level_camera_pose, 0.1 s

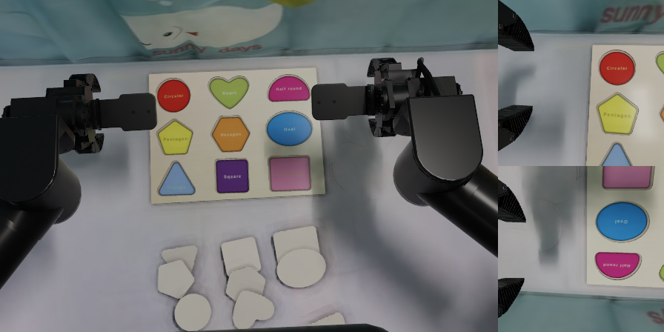R 206 1012 267, -2 97 26, -5 -26 96, 66. L -251 1014 242, 0 97 25, 6 25 -97, 66. Camera 1094, 0 99 15, 100 0 0
R552753317498597526495474596066 L437754310500597525506525403066

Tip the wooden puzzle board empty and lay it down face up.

done
